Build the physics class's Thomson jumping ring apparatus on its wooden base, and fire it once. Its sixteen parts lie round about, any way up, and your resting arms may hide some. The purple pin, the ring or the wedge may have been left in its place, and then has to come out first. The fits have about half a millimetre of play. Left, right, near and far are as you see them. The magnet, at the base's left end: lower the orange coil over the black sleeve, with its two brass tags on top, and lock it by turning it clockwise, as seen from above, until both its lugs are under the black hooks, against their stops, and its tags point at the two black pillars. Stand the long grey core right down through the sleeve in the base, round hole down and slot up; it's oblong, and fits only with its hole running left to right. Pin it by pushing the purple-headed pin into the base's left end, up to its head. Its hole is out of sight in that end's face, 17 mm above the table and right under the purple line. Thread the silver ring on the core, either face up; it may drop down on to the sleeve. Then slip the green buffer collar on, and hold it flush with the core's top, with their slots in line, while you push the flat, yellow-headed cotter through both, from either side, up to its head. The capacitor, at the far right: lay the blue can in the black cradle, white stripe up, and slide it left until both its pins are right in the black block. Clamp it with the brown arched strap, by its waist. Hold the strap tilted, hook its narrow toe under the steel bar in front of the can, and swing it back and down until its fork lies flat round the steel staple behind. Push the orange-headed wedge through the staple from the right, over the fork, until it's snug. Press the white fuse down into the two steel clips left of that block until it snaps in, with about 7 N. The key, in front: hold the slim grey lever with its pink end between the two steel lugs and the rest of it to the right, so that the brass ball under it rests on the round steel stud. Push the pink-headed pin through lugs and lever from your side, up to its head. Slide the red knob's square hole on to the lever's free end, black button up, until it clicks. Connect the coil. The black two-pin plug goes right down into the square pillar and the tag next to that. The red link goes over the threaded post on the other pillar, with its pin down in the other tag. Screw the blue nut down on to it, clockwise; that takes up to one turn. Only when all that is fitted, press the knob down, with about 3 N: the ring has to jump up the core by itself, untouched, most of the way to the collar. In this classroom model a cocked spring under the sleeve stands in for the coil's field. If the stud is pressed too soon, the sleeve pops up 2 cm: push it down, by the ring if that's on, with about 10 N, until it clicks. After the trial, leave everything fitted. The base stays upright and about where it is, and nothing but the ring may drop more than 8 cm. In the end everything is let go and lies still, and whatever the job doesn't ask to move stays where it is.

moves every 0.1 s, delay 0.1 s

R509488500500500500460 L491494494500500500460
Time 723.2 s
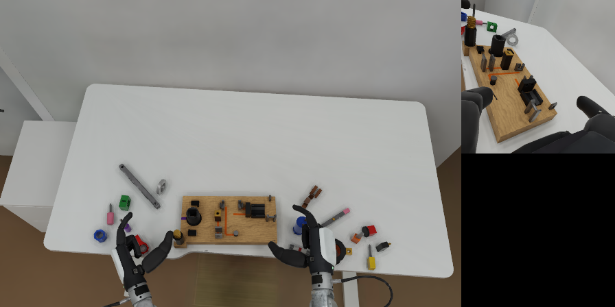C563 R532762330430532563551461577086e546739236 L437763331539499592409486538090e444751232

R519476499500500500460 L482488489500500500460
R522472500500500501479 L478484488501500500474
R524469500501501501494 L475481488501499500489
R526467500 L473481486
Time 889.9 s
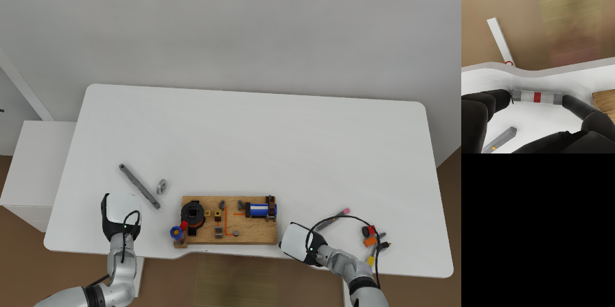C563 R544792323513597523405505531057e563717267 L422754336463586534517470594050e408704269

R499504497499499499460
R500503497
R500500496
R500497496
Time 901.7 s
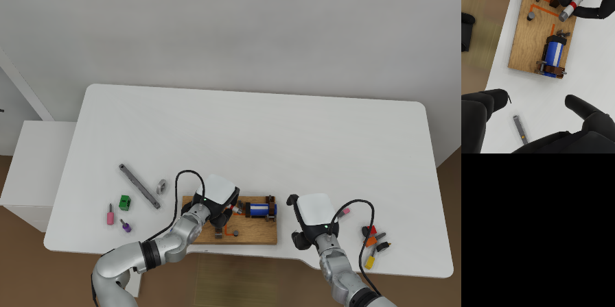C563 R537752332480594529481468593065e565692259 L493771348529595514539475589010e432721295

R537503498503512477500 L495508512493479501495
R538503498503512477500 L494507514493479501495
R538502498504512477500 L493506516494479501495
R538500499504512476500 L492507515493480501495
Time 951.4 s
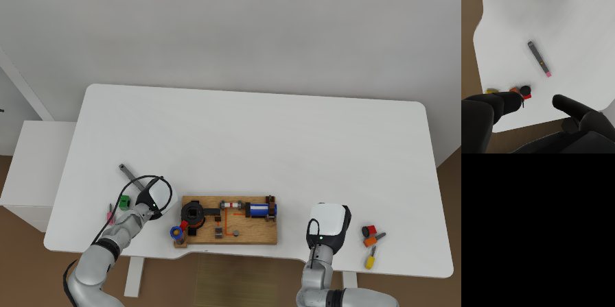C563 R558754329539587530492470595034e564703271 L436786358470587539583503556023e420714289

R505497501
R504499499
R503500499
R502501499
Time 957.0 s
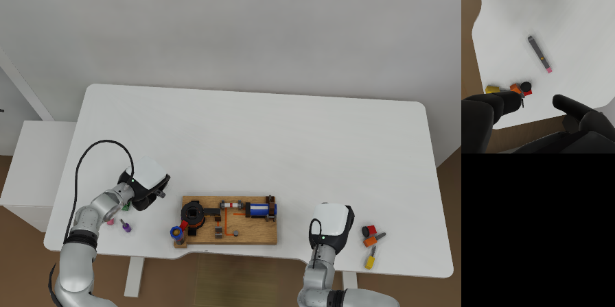C563 R559754329540587530493470595034e564702270 L442759356512598516560480577015e417705286

L525467492492493477490
L525466492493494477490
L525466493493493477490
L524467493493493477490
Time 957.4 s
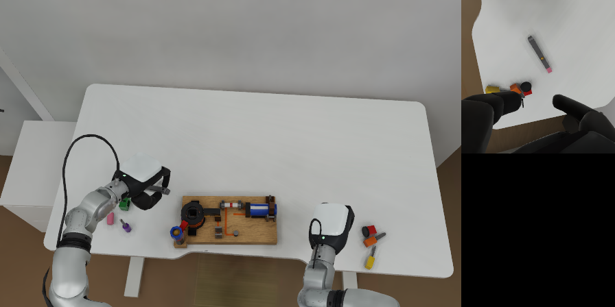C563 R559754329540587530493470595034e564702270 L448749353536593508544475587015e414703283

L524468493493493477490
L524469493493493477490
L523469493493493477490
L523470492493493477490
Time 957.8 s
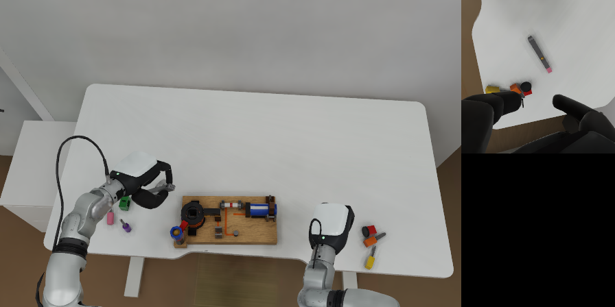C563 R559754329540587530493470595034e564702270 L452741351554584506529475592015e413702280

L523470492493494477490
L524471492493494477490
L523472492494493477490
L522475492494493477490
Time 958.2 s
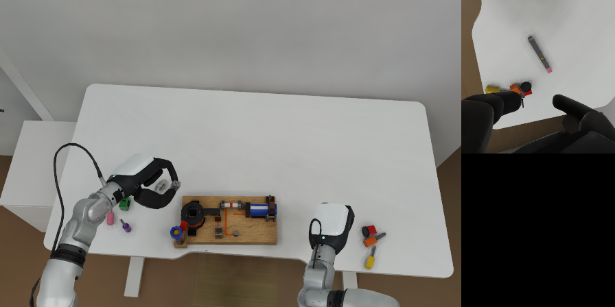C563 R559754329540587530493470595034e564702270 L458733349572569506513479597015e411701277

L523477492493493477490
L519489493494496482490
L514499494496498488490
L510504496498499492490
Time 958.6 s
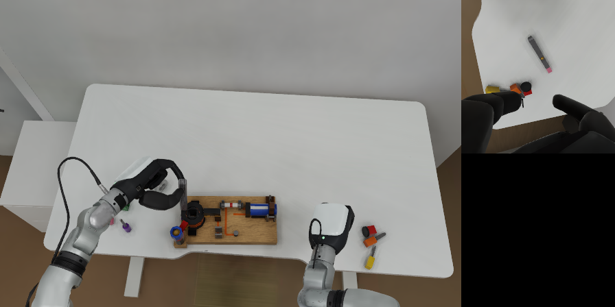C563 R559754329540587530493470595034e564702270 L463730347583555508501485599015e409701274

L507501497500500495490
L506501497500501496490
L505503497500501497490
L504506498e499509500
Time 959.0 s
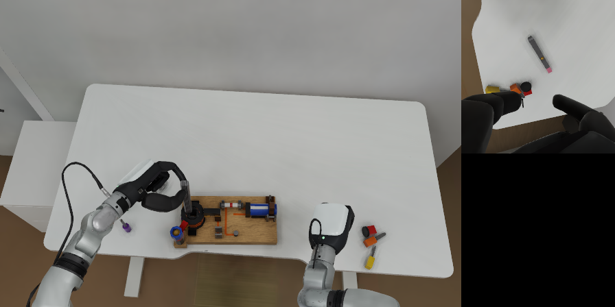C563 R559754329540587530493470595034e564702270 L463733347585552509499486599015e409703274

L505506497e499509500
L505499498502502499490
L505495499503502499490
L505497498
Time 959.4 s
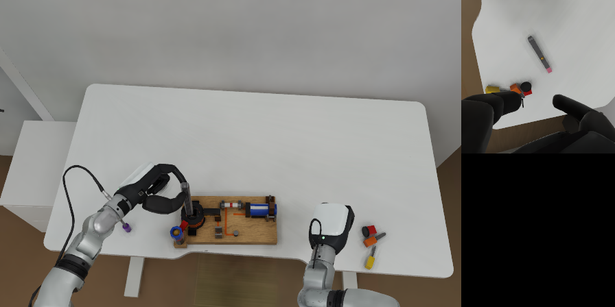C563 R559754329540587530493470595035e564702270 L463734347585552509498486599015e409704273

L505496498
L505496498
L505496498
L504497498
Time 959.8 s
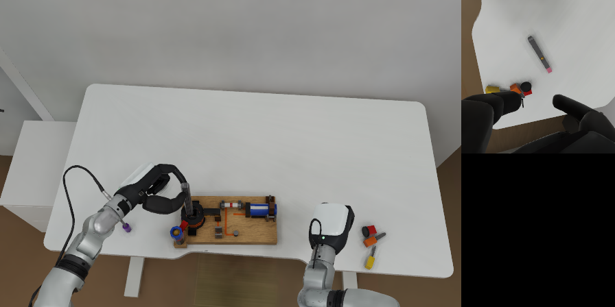C563 R559754329540587530493470595035e564702270 L464734347585551508499485599015e409704274

L503498499
L502499499
hold
hold
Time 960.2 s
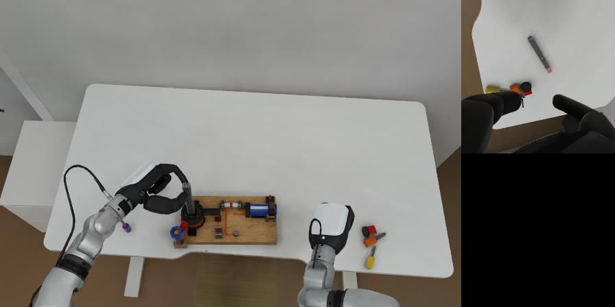C563 R559754329540587530493470595035e564702270 L464733346586551508500485599015e409705274

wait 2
L499501500500501499490
L498502500501502498490
L498503500
L498504500
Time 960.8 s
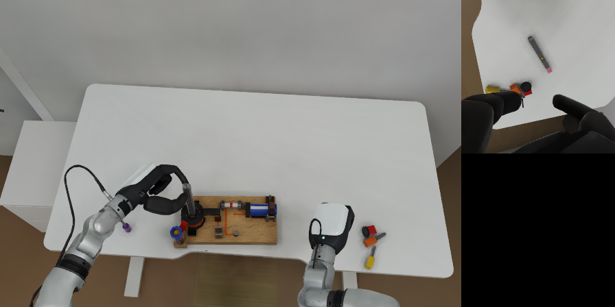C563 R559754329540587530493470595035e564702270 L464734346587549507501484599015e409705274

L499505500
L500507500
L500507500
L500508500
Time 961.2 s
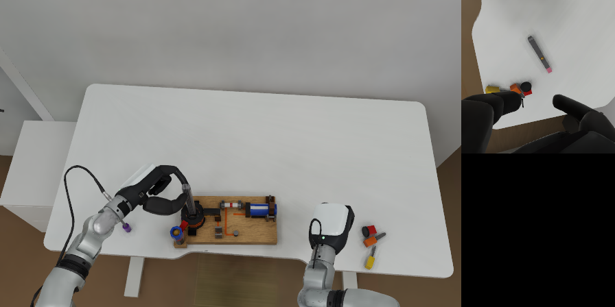C563 R559754329540587530493470595035e564702270 L464735346587549507501483599015e409706274

L499510500
L499512500
L499511500
L500512500
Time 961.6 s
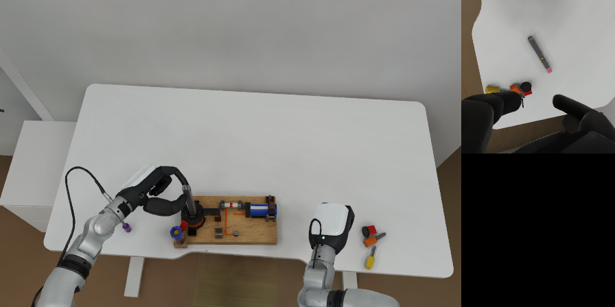C563 R559754329540587530493470595035e564702270 L464736346588548507502483598015e409707274

L500514500
L499514500
L500500500500500500490
hold
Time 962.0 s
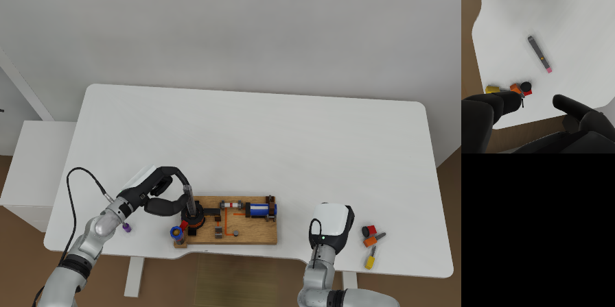C563 R559754329540587530493470595035e564702270 L465736346588547507502481598015e409708275

hold
L499504501
L500503500
hold
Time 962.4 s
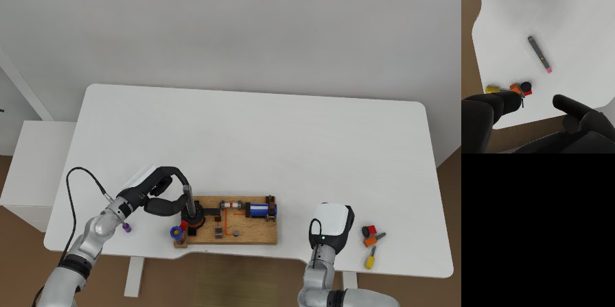C563 R559754329540587530493470595035e564702270 L464737346588548507502481598015e409707275

hold
hold
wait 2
L500500503499502500490
L500501505497503500490
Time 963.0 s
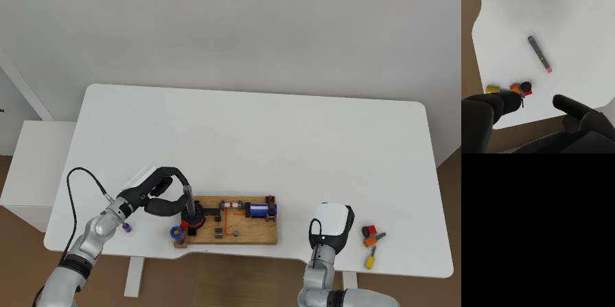C563 R559754329540587530493470595035e564702270 L465737347588548507502482598015e409708275

L496501503499500498490
L493499500501495495490
L492498498502492494490
L495499499501494496490
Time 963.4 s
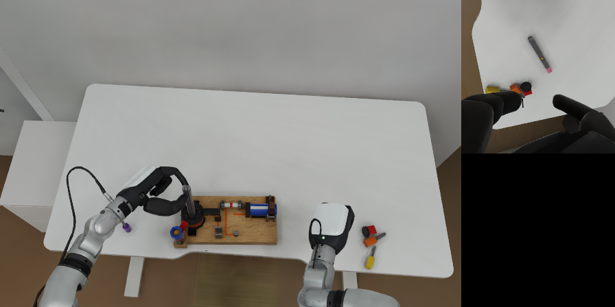C563 R559754329540587530493470595035e564702270 L463738347589545510498482598015e409708275

L498500497502499498490
L499501495504502499490
L500501492505504500490
L503502494504504502490
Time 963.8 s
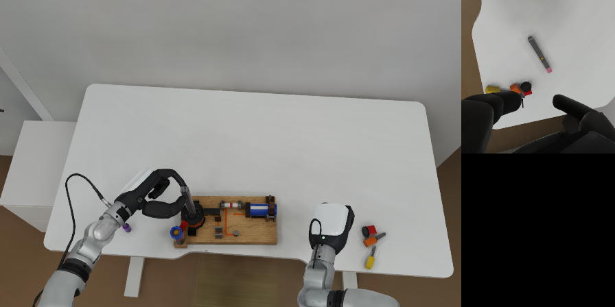C563 R559754329540587530493470595035e564702270 L463738345589544510500478598015e409709273

L506502496503504504490
L507503498502504505490
L506502502499499504490
L504502505497495503490
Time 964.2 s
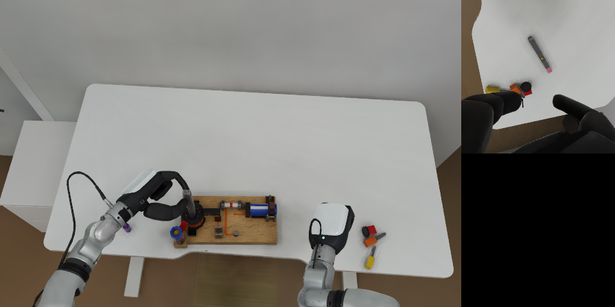C563 R559754329540587530493470595035e564702270 L465739345588548508504477597015e409708274

L504502507495492503490
L502502505496494502490
L497502505496498499490
L494502505496502496490
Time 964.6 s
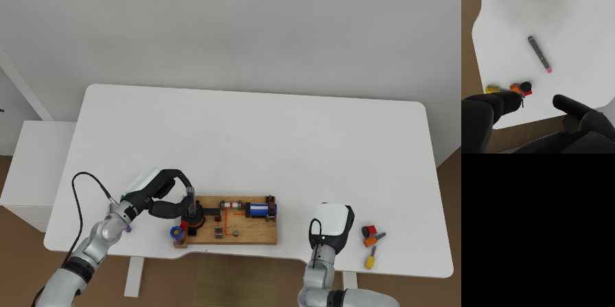C563 R559754329540587530493470595035e564702270 L466739346586550510499482598015e409707275

L493500506497503495490
L495502504499502496490
L497503501
L499503500
